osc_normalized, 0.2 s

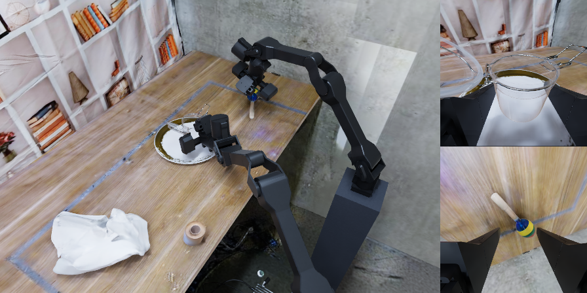R 497 -417 115, 21 -35 -91, 94 -19 29, 59. L 590 -138 74, 90 -36 -24, -38 -93 -1, 73. Camera 42 595 848, 37 -62 -69, -86 -51 0

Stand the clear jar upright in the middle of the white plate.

[0.000, -0.012, -0.043, -0.082, 0.188, 0.408, -0.38, 0.090, 0.024, -0.129, 0.000, -0.002, 0.015, 0.25]
